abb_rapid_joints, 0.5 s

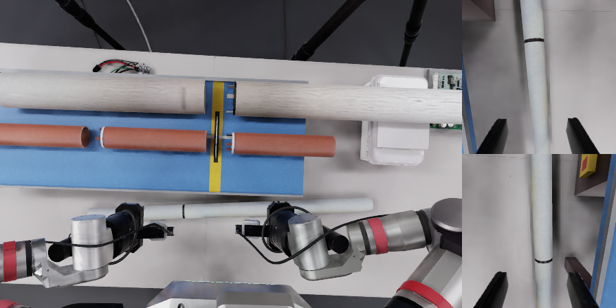R joints -60 -60 95 -140 149 -68 103, 121 -123 151, 1 17 -99, 100 4 2, 60. L joints -32 85 -76 -142 -153 -51 -85, 103 239 154, 1 -17 -99, -100 -3 -1, 60. Camera 309 23 1095, -1 -2 -100, 5 -100 2
T_ROB_R: MoveAbsJ [-60.2,-60.5,94.8,-140.1,149.1,-67.6,103.4], vmax, fine, tool0;
T_ROB_R: g_MoveTo 60.3;
T_ROB_L: MoveAbsJ [-32.4,84.9,-76.2,-142.1,-153.2,-51.0,-84.9], vmax, fine, tool0;
T_ROB_L: g_MoveTo 60.4;

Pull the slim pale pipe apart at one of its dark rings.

T_ROB_R: MoveAbsJ [-54.5,-58.4,98.2,-136.6,162.3,-66.5,104.5], vmax, fine, tool0;
T_ROB_R: g_MoveTo 60.1;
T_ROB_L: MoveAbsJ [-25.0,80.4,-76.7,-137.5,-168.2,-49.0,-90.6], vmax, fine, tool0;
T_ROB_L: g_MoveTo 60.3;
